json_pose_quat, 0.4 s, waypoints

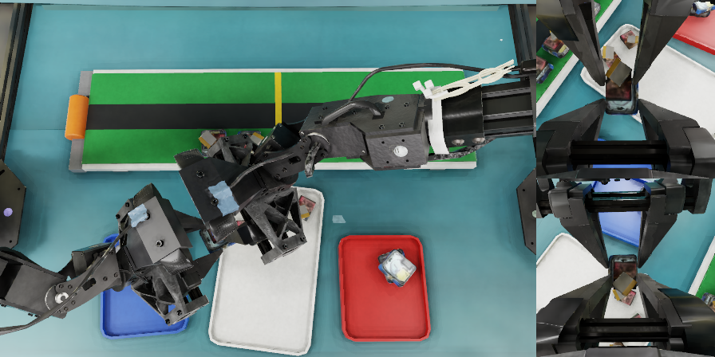R -27 57 113, -29 53 -80, 88 47 0, 25. L -43 82 91, 36 -64 -68, -87 -49 1, 36. Camera -133 0 685, 28 0 -96, 0 -100 0
{"right": {"position": [-0.027, 0.057, 0.113], "rotation": [0.272, -0.487, -0.814, -0.161], "gripper": 0.025}, "left": {"position": [-0.043, 0.082, 0.091], "rotation": [0.206, 0.792, -0.459, 0.346], "gripper": 0.036}}

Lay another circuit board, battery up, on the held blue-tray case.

{"right": {"position": [-0.032, 0.063, 0.111], "rotation": [0.275, -0.479, -0.817, -0.168], "gripper": 0.000}, "left": {"gripper": 0.000}}
